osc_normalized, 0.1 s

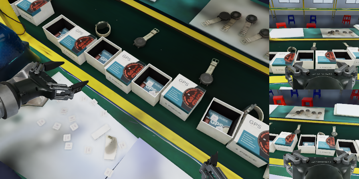R 432 -235 175, 82 9 -57, 11 -99 0, 102. L 407 222 149, 90 -8 -42, -7 -100 3, 99. Camera 216 -123 646, 41 31 -86, 60 -80 0

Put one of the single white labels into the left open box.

[0.000, 0.000, 0.000, 0.000, 0.000, 0.000, -1.00, -0.031, 0.009, -0.036, -0.037, 0.157, 0.073, -0.51]
